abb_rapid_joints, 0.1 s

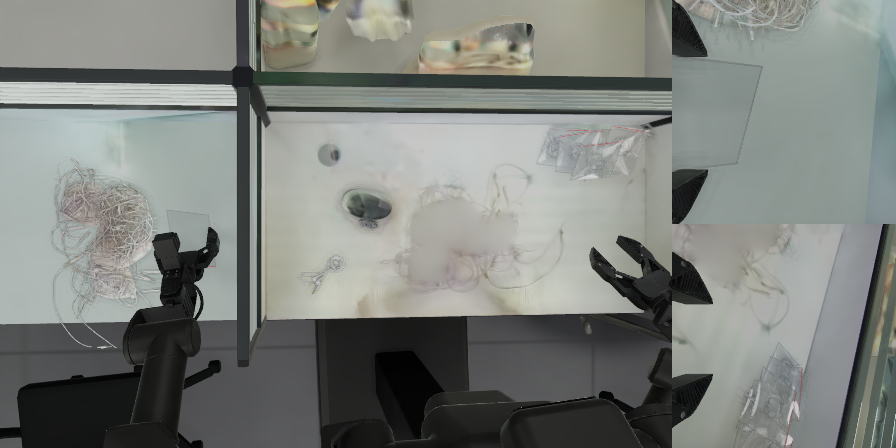R joints 36 -16 -40 -151 0 64 56, 307 -368 172, 65 27 -71, 38 -93 -1, 64. L joints 69 82 26 -91 88 7 2, 341 604 22, 59 8 -80, 14 -99 0, 98. Camera 378 314 1162, -2 -6 -100, -1 -100 6
T_ROB_R: MoveAbsJ [36.4,-16.0,-39.9,-151.1,-0.2,63.6,56.5], vmax, fine, tool0;
T_ROB_R: g_MoveTo 64.3;
T_ROB_L: MoveAbsJ [68.6,81.5,26.0,-90.7,88.1,6.9,2.3], vmax, fine, tool0;
T_ROB_L: g_MoveTo 97.9;

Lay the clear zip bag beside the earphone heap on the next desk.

T_ROB_R: g_MoveTo 64.5;
T_ROB_L: MoveAbsJ [68.0,85.0,20.5,-88.9,90.9,2.4,2.0], vmax, fine, tool0;
T_ROB_L: g_MoveTo 86.4;
